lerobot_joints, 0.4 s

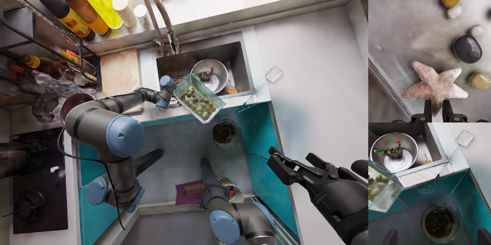R joints -72 -55 -112 -78 83 14, 376 -361 621, 47 0 -88, 3 -100 1, 88. L joints -96 -144 -94 -33 72 -89, 619 29 32, -4 -28 -96, 99 -12 -1, 15. Camera 381 -103 945, 6 11 -99, 20 -98 -9
{"right_j1.pos": -72.4, "right_j2.pos": -54.7, "right_j3.pos": -111.9, "right_j4.pos": -77.6, "right_j5.pos": 83.3, "right_j6.pos": 13.9, "right_grip.pos": 100, "left_j1.pos": -95.8, "left_j2.pos": -144.1, "left_j3.pos": -94.1, "left_j4.pos": -33.3, "left_j5.pos": 72.2, "left_j6.pos": -88.6, "left_grip.pos": 18}

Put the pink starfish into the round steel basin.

{"right_j1.pos": -72.4, "right_j2.pos": -54.7, "right_j3.pos": -111.9, "right_j4.pos": -77.6, "right_j5.pos": 83.3, "right_j6.pos": 13.9, "right_grip.pos": 100, "left_j1.pos": -94.6, "left_j2.pos": -143.9, "left_j3.pos": -90.9, "left_j4.pos": -37.6, "left_j5.pos": 68.4, "left_j6.pos": -84.8, "left_grip.pos": 0}
